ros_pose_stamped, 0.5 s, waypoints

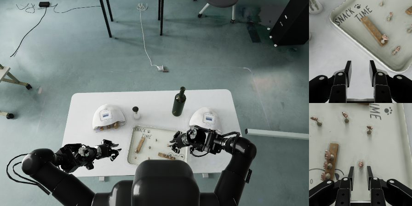R 345 -98 65, 8 46 -88, 98 -18 0, 24. L 310 228 92, 37 -53 -77, -82 -57 0, 32. Camera 13 0 1235, 47 1 -88, 2 -100 0
right_pose: {position: {x: 0.3449, y: -0.0981, z: 0.0648}, orientation: {x: -0.746, y: -0.622, z: -0.183, w: 0.156}}
right_gripper: {position: 0.0244}
left_pose: {position: {x: 0.3097, y: 0.2280, z: 0.0925}, orientation: {x: 0.833, y: -0.435, z: 0.303, w: 0.158}}
left_gripper: {position: 0.0317}

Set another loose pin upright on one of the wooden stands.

right_pose: {position: {x: 0.3485, y: -0.0789, z: 0.0261}, orientation: {x: -0.746, y: -0.622, z: -0.183, w: 0.154}}
right_gripper: {position: 0.0258}
left_pose: {position: {x: 0.3099, y: 0.2278, z: 0.0925}, orientation: {x: 0.833, y: -0.435, z: 0.303, w: 0.158}}
left_gripper: {position: 0.0315}
